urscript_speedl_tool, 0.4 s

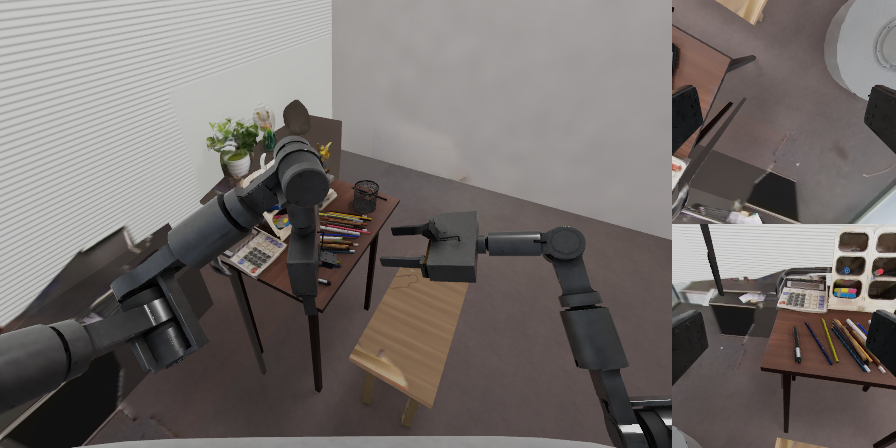R 127 500 507, -88 35 33, 35 0 94, 94. L -49 547 421, 4 100 0, 1 0 -100, 94. Base. Camera 746, 0 65 76, 100 0 0

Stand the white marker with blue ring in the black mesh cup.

speedl(in_tool([0.000, 0.000, 0.000, 0.00, 0.00, 0.00]), a=5) # right
rq_move(0) # right
speedl(in_tool([0.000, 0.000, 0.000, 0.00, 0.00, 0.00]), a=5) # left
rq_move(0) # left
set_base([0.048, 0.009, -0.027])
